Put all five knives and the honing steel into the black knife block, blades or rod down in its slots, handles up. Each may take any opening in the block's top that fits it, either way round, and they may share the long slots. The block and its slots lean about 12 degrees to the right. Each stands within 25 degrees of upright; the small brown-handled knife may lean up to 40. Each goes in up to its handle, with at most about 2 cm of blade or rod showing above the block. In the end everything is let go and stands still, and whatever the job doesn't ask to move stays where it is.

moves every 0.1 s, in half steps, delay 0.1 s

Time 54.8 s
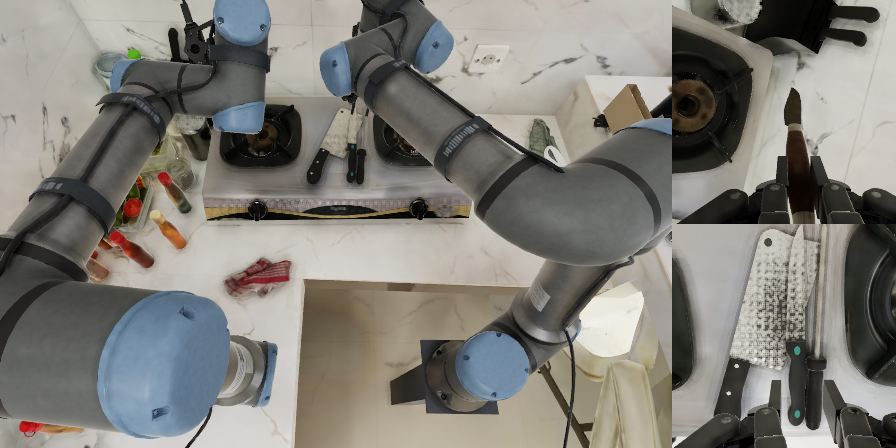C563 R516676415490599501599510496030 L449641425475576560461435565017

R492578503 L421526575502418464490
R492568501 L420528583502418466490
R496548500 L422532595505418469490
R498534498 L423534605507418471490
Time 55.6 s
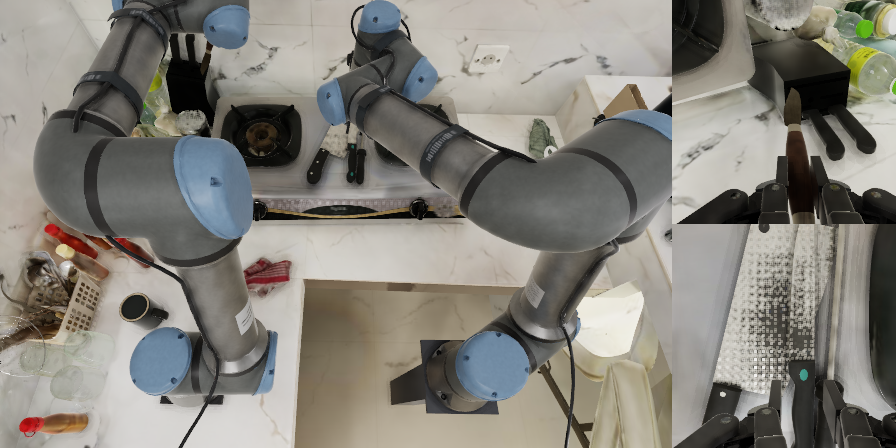C563 R515691416490599501599510496030 L424654460459585534410456501017

L483520566
L489512549
L494506521
L497502510
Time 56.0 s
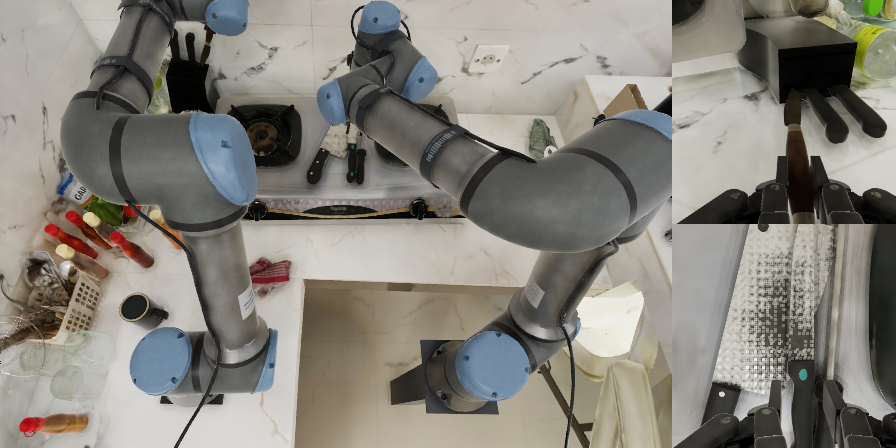C563 R515691416490600501599510495030 L422657470459584534410456501017

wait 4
R500510500 L496500498
R500518500 L492504497500502498490
R498536502500500496500 L490510497
R498546502 L492512499
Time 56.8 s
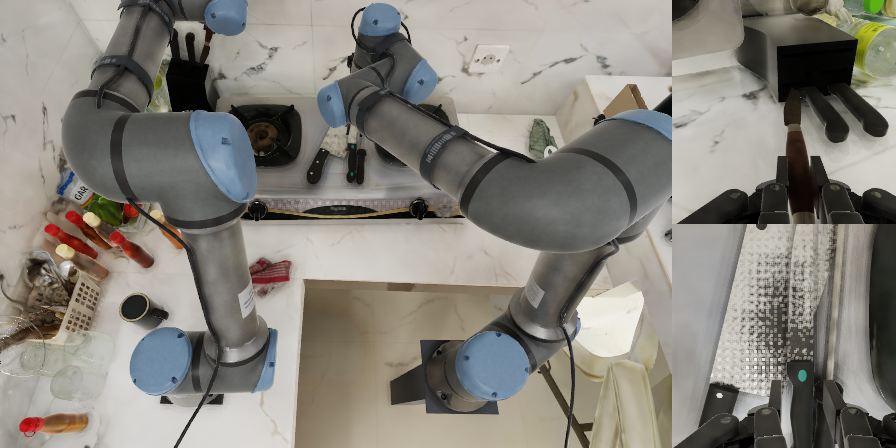C563 R515694416491600501600509495030 L421658470460585535410457502017

R496554500499500494500 L494514501
R496554500 L492514501
R494548501 L494512501
R496542500 L498506500
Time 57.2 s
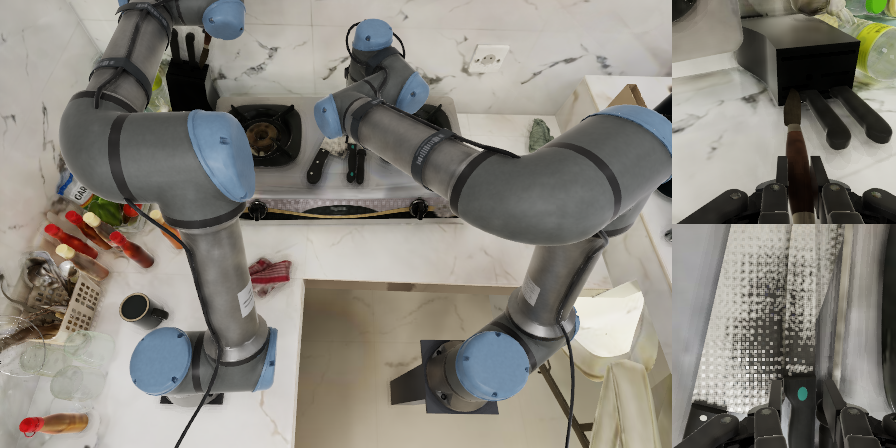C563 R515702416493600501600507495030 L420660470460585535410457501017

R496526500
R498518500
R498506500
R498504500
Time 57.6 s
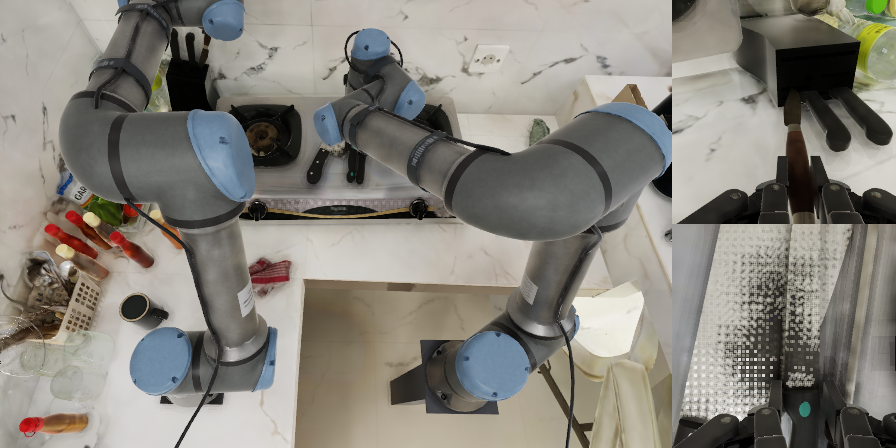C563 R514706416493600501600507495030 L420660470460585535410457501017

hold
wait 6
R500500500500500500470 L492514501
R500500500500500500470 L486528499
R500500500500500500470 L472554501
